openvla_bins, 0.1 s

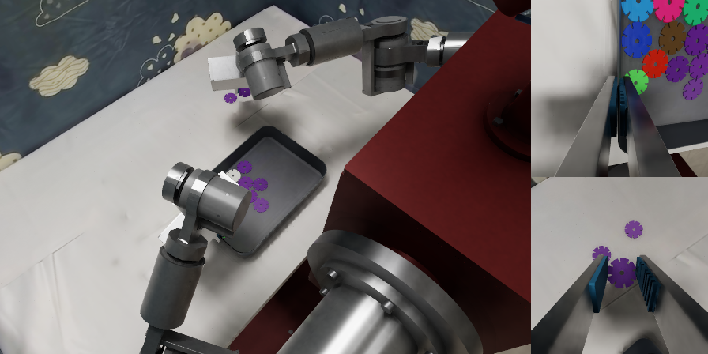R -48 -206 931, -8 2 100, 99 -13 8, 29. L -94 110 785, 4 34 94, 66 -72 23, 2. Camera 761, 0 -51 -86

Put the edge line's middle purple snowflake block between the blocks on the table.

125 123 140 128 130 129 88 128 128 128 128 128 128 0
